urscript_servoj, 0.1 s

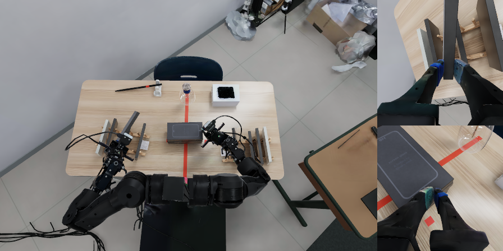R joints 17 43 -48 78 33 19 -6, 328 -95 112, 56 60 -57, 74 -67 2, 0. L joints 59 -59 -31 129 -26 4 44, 219 305 215, 64 19 -74, -36 -78 -51, 13. Camera -37 -37 1210, 33 1 -94, 1 -100 -1
servoj([0.2925, 0.7518, -0.8296, 1.3676, 0.5833, 0.3251, -0.1069]) # right
rq_move(255) # right
servoj([1.0373, -1.0250, -0.5364, 2.2597, -0.4480, 0.0675, 0.7732]) # left
rq_move(220) # left

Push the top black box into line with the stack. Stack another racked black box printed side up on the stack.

servoj([0.2886, 0.7360, -0.8374, 1.3568, 0.5778, 0.3235, -0.0984]) # right
servoj([0.9827, -1.0283, -0.3480, 2.2377, -0.2269, 0.1290, 0.6576]) # left
rq_move(255) # left
